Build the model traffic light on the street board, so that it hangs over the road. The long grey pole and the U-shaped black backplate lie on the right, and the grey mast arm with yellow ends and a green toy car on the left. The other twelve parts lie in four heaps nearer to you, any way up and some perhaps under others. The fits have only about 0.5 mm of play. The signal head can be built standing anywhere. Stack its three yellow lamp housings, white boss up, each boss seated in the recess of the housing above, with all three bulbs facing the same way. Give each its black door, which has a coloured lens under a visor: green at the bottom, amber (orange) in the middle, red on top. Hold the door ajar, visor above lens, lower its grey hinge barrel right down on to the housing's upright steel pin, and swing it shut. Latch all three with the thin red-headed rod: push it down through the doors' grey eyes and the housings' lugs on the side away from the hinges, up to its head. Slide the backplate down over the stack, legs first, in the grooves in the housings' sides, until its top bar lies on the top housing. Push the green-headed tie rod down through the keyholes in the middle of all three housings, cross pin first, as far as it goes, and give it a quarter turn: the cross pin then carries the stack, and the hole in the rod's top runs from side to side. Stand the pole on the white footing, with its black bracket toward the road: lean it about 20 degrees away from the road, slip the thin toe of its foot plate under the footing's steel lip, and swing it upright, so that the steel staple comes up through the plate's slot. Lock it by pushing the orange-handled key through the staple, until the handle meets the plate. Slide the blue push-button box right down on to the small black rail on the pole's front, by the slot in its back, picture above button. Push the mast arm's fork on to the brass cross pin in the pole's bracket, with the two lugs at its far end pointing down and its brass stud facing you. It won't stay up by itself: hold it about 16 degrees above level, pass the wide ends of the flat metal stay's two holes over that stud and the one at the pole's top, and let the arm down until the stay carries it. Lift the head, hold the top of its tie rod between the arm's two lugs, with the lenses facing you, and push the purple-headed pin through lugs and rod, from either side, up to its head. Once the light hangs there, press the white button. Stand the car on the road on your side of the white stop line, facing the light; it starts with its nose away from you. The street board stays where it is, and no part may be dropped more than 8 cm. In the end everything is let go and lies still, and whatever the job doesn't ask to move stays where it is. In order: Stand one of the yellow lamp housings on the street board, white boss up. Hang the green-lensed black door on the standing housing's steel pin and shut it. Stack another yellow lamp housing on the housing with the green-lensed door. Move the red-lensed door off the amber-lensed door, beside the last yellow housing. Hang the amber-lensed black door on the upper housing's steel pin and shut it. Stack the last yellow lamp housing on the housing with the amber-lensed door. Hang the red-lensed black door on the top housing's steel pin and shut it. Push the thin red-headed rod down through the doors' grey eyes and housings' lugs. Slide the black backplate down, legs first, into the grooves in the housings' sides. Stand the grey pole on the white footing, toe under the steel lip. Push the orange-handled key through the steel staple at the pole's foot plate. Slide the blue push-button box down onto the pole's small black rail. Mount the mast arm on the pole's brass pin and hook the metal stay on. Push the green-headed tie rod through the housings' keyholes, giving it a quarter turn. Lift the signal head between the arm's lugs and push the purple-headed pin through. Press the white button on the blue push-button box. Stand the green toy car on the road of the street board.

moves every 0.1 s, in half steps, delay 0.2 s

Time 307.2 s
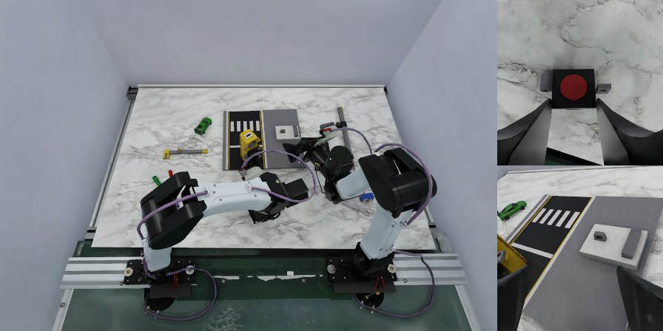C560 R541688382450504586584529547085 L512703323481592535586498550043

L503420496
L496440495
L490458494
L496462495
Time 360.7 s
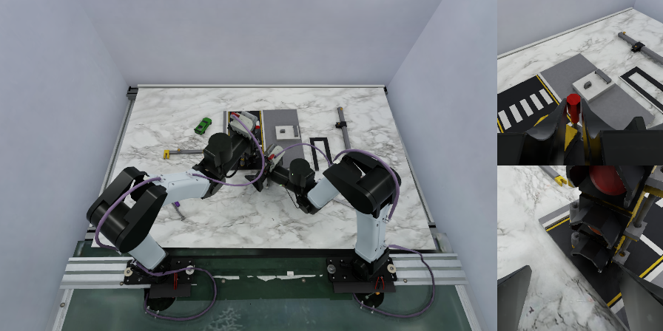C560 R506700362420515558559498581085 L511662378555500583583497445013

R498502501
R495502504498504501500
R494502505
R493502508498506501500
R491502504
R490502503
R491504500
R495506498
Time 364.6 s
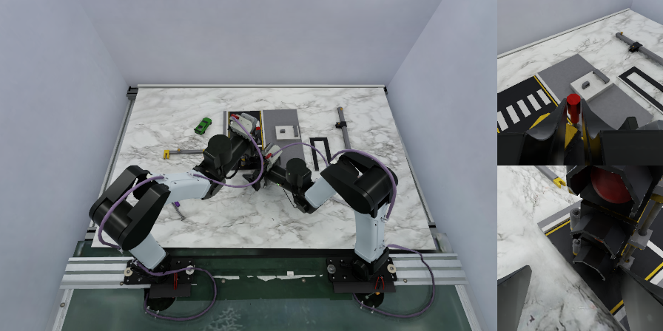C560 R504700363421515559560499580085 L511663378557499582582496443013

R519498489499506498500 L501500502503500501490
R536500474496508495500 L501502502
R551492468491518491500 L501504502
R559480465488526490500 L501504502
R552456470491530491500 L501508502
R547456468491530491500 L501510502
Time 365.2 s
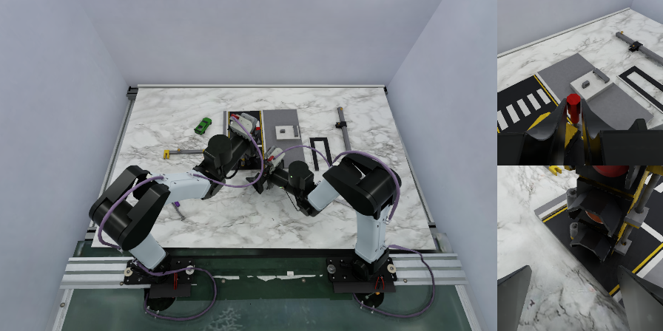C560 R509701360425520564565499576085 L511663378557499582582496443013

R547470464488528488500 L499514503
R551482464485528487500 L499516503
R542478464489522492500 L502518504
R532470465494516496500 L502520504
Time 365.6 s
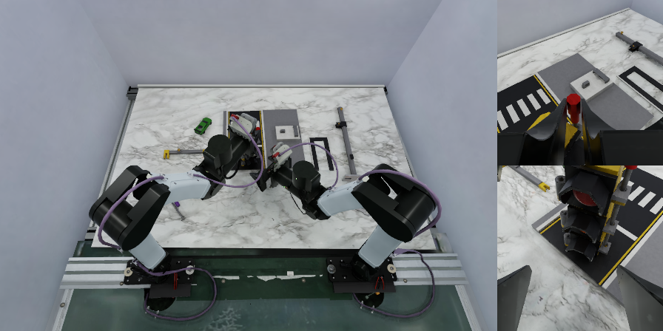C560 R512689358434519572574498568085 L511663378557499582582496443013

R524486471495510498500 L502518504
R520506477494506496500 L502514504
R520522481493504495500 L502512504
R517528481492502493500 L502512504
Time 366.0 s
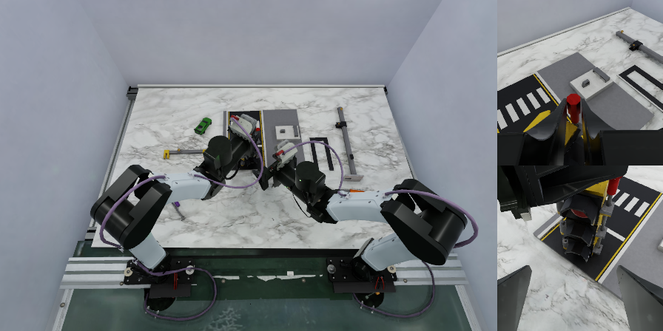C560 R514682356438517576577498563085 L511664378557499582582496443013

R515524481493500495500 L502512504
R514520482494500496500 L501510502
R510514484
R505502491 L501492502
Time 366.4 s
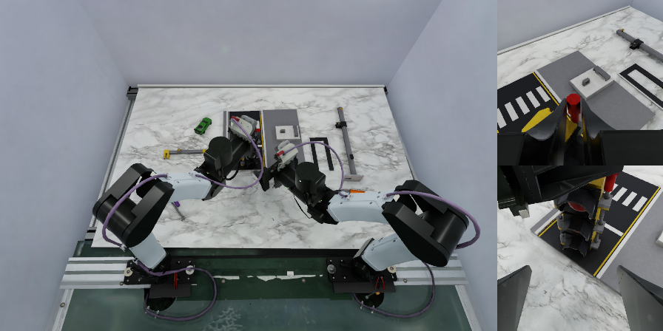C560 R516685355439521576578498563085 L511667378556500583583496444013

R500494496 L501484502506500499490
R499496498 L501484502506500499490
L501484502506500499490
L501484502505500497490
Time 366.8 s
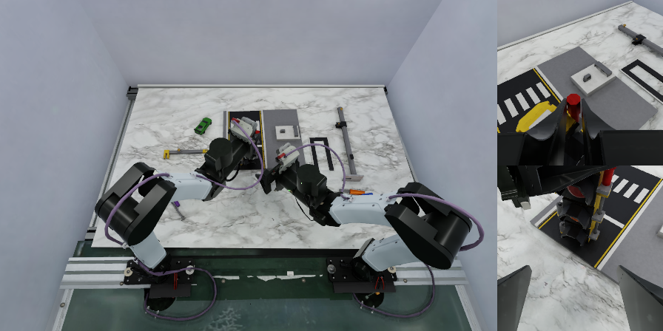C560 R516685353439522576578499563085 L511668378556501583583496444013

L501484502505500497490
L501486502
L501486502
L501488502
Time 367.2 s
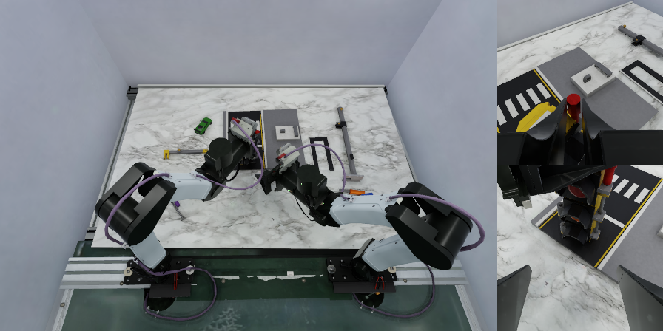C560 R516685353439522576578499563085 L511667378556500583583497444013

L501492502
L501494502
L501494502
L501496502
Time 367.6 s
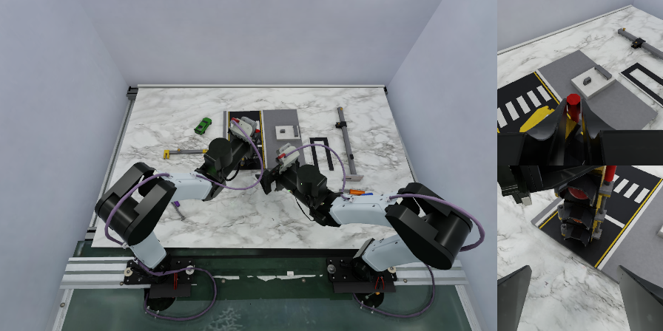C560 R516685353439522576578499563085 L511667378556499583583497444013

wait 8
L501500502
L501502502
L501504502
L501508502
L501510502
L501510502
L500510500
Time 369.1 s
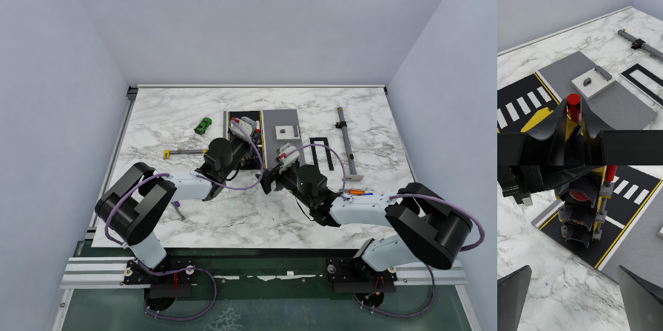C560 R516685353439521576578499563085 L511666378556498583583497444013

L500510500
L500510500
L500510500
L500510500
L499508498
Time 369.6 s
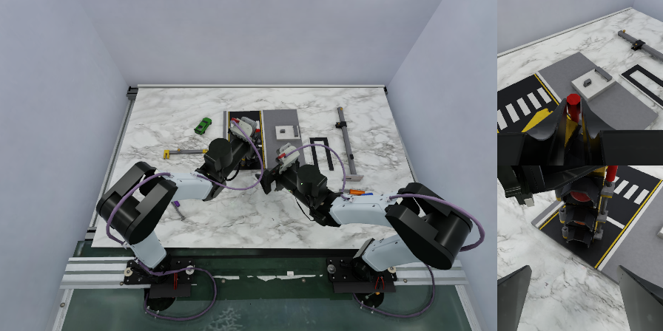C560 R516685353439521576578499563085 L511667378556497583583497444013

L499506498
L499506498
L499506498
L499506498
L499506498
L499506498
L499506498
L499504498
L497504499
L499504498
L499504498
R522530494481502483500 L499506498
R543562488464504467500 L499510498
R568556494449510458500 L499510498
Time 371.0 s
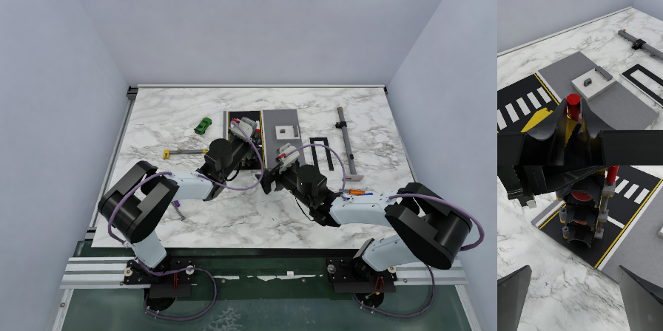C560 R516686353439523576578499563085 L511667378556498583583497444013

R579522506446514457500 L499508498
R586482525447522464500 L499506498498500501521
R588470526444522467500 L499504498498500501521
R596478520437526466500 L499500498498500501519
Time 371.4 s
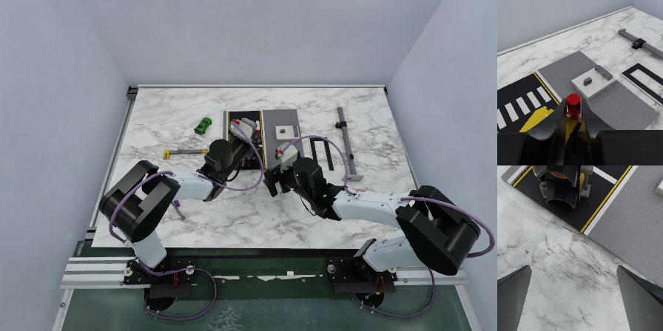C560 R526692355452550572582495557085 L511668378556497583583497444013

R604486518431528467500 L499496498
R606498522426530467500 L499486498
R606510522422532471500 L499478498
R603520519421532474500 L499462498
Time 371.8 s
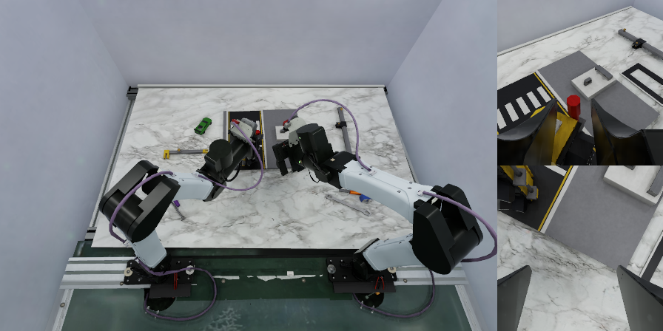C560 R538685365472571564589495545085 L511668378556498583583497444032

R599520516423532479500 L499448498
R592522515428532484500 L494444492496500502500
R588524513429532488500 L489446487494500505500
R580526510433532490500 L476444465494500505500
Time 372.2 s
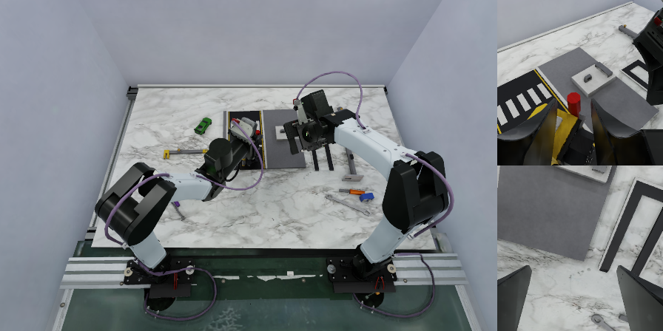C560 R552688376491591541595496530085 L510666378556500583583497444032

R575528508437530493500 L466442448495500504500
R568528503440528496500 L465428446502502499500
R562526499445526498500 L467430447505502496500
R552522497453524500500 L480460468
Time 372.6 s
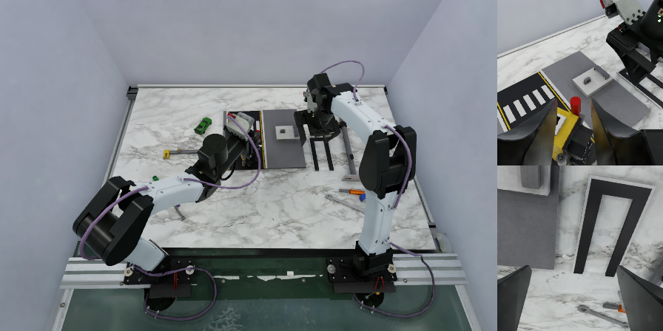C560 R563695385501598518599496516085 L506656372556500583583497444032

R545518496461520501500 L493492481
R533512504472516502500 L497514490494502505500
R526508512484512503500 L501520493492502506500
R516498497487510504500 L501516493494502505500
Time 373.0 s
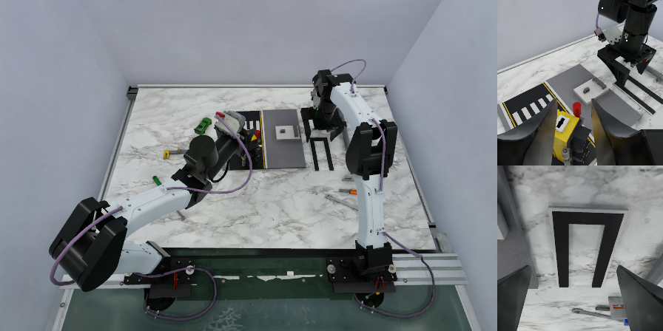C560 R569701393504600505600496508085 L504649369556495583583497444032

R511488481489508505500 L501512493495502504500
R509480473489506505500 L501508493
R507478474489506505500 L500502496
R507478474491506504500 L500498496
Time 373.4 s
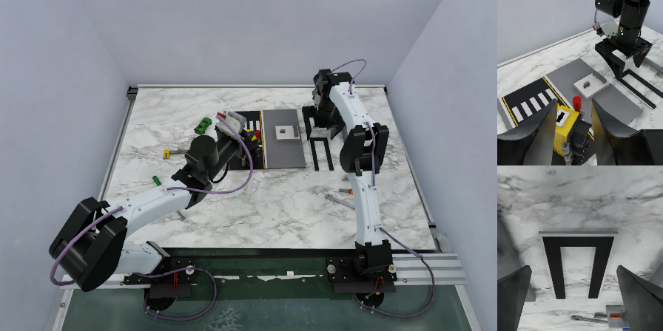C560 R570704396504600504600496506085 L504651369556499583583497444032

R508478476491506504500 L501492497
R508480480493506503500 L501490497
R507480483495504503500 L500492500
R504482489 L500496500
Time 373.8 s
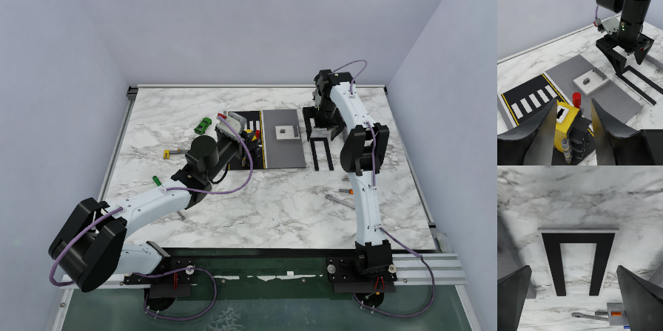C560 R571704394502600501600498504085 L503651368556499583583497444032

R499482498
R496484502
R495484504
R496484506
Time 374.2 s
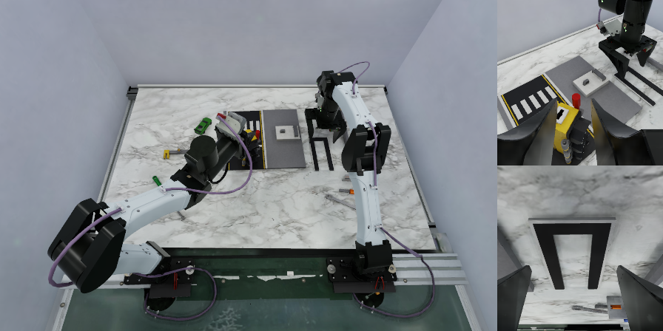C560 R571703392502600497600498503085 L504651368557499582582497443032

R497486508
R499490507
R500496504
hold
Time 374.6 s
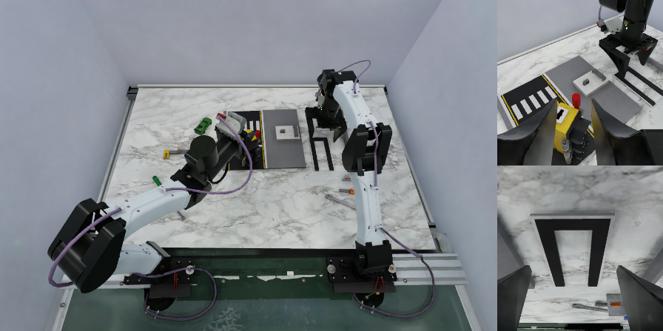C560 R571701393501600499600499503085 L504651368557499582582497443032

hold
hold
R500506500
R500506500
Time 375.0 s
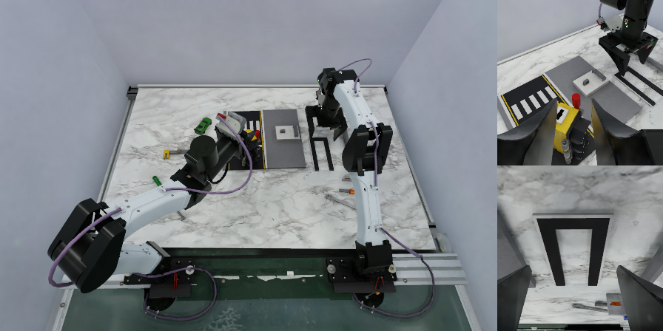C560 R571701393501600500600499503085 L504651368557499582582497443032

R500506500
R502506499
R502504499
R502504499
R501504497
R501504497
R497518499
R495532498
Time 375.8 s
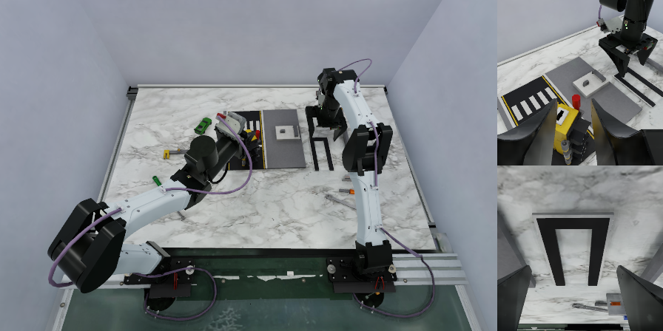C560 R571701393501600499600499503085 L504651368557498582582497443032

R496540500
R495540504
R495528512507498501500
R495514513507498501500
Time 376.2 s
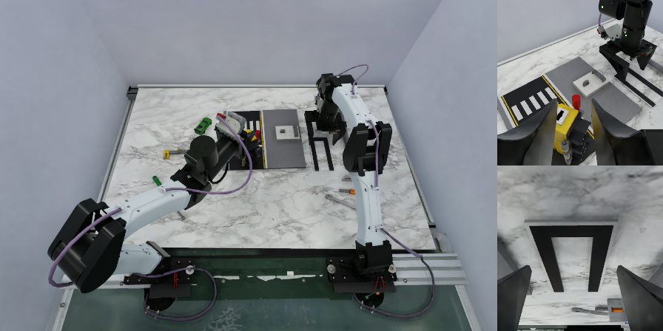C560 R571707391502600496600498503085 L504651368557498582582497443032

R495506513507498501500
R496504511507498501500
R496504506
R496502506
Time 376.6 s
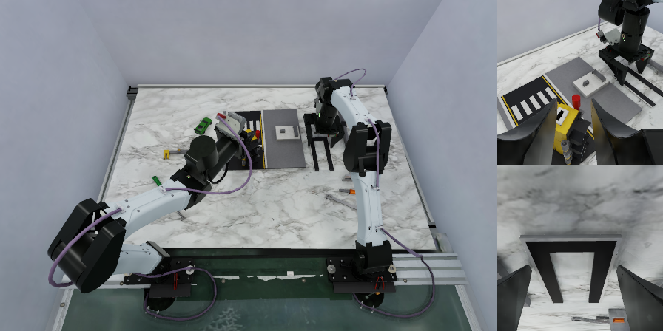C560 R571710392502600498600498503085 L504651368557498582582497443032

R495502504
R495502504
R495502504
R495502504
R497502504
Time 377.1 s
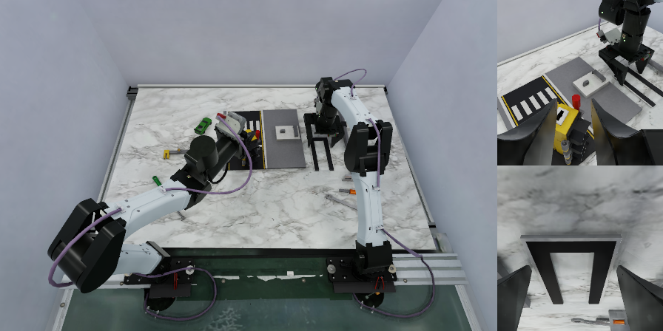C560 R571710392502600499600499503085 L504651368557498582582497443032

R496502502
R496502502
R498502501
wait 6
R497502499498500501460
R497502499498500501460
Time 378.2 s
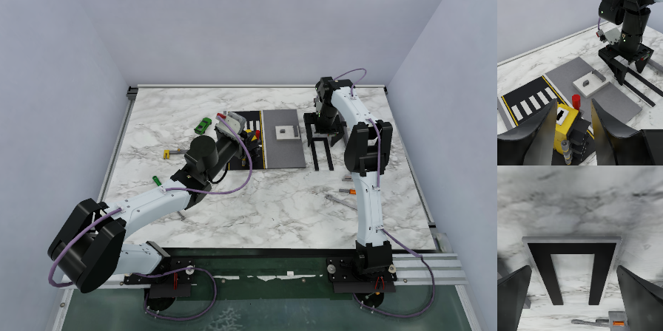C560 R571710392501600499600499503085 L504651368557498582582497443032

R499502498497500499460
R502502499497502499460
R504502498497502499460
R505484491
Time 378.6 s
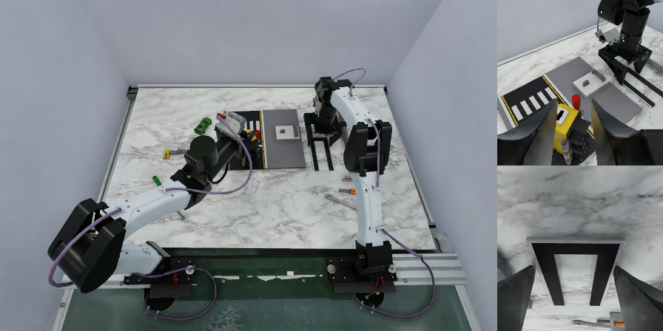C560 R570710392501600500600499504077 L504651368557498582582497443032

R505466487
R505446478
R506426471
R506428475
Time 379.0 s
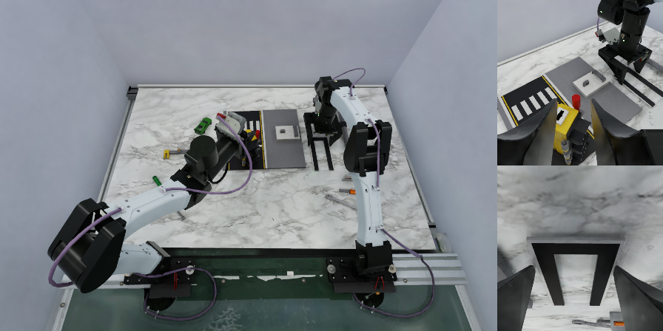C560 R571709392501600499600499504077 L504651368557498582582497443032

R505438482
R505458487
R505476487
R503480488
